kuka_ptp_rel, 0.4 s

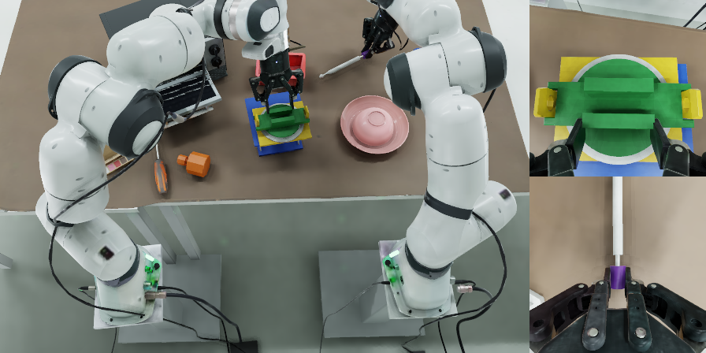R joints 28 33 -32 -96 36 112 -134, 634 -317 33, -14 27 -95, 89 45 0, 19. L joints -46 17 2 -99 -24 98 137, 368 -29 133, -47 -10 -88, -18 98 -2, 62. Camera -317 18 1165, 42 0 -91, -2 -100 -1

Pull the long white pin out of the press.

R: PTP_REL {A1 -0.38, A2 0.71, A3 0.57, A4 -0.22, A5 0.55, A6 0.91, A7 -0.64}
R: GRIP(0.0)
L: GRIP(21.8)
